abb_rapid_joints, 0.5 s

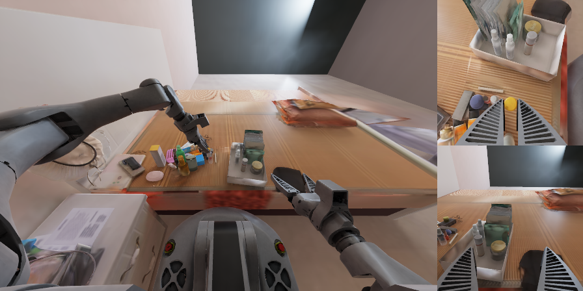R joints -128 3 8 -164 5 -18 6, 336 -257 216, 93 0 -37, 1 -100 1, 119. L joints -24 51 75 -101 -30 54 -57, 550 92 167, 10 -42 -90, -98 -21 -1, 22. Base. Camera 46 27 643, 75 0 -66, 0 -100 0
T_ROB_R: MoveAbsJ [-127.9,3.1,8.0,-164.4,4.8,-17.9,5.7], vmax, fine, tool0;
T_ROB_R: g_MoveTo 118.9;
T_ROB_L: MoveAbsJ [-23.8,51.4,75.1,-101.1,-30.3,54.1,-57.5], vmax, fine, tool0;
T_ROB_L: g_MoveTo 21.8;
Set_base [0.0,0.0,0.0];

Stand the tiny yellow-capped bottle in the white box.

T_ROB_R: g_MoveTo 118.8;
T_ROB_L: MoveAbsJ [-18.5,44.9,67.1,-108.4,-37.9,71.5,-43.5], vmax, fine, tool0;
T_ROB_L: g_MoveTo 15.8;
Set_base [0.0,0.1,0.0];
